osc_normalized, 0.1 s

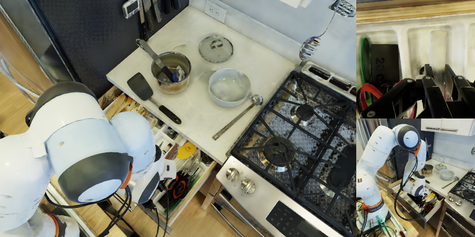R 347 -74 -92, -5 3 -100, 4 100 2, 20. Camera 232 -321 979, 34 31 -89, 68 -74 0

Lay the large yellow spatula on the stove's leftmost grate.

[-0.046, -0.004, 0.089, 0.003, 0.063, -0.001, 1.00]
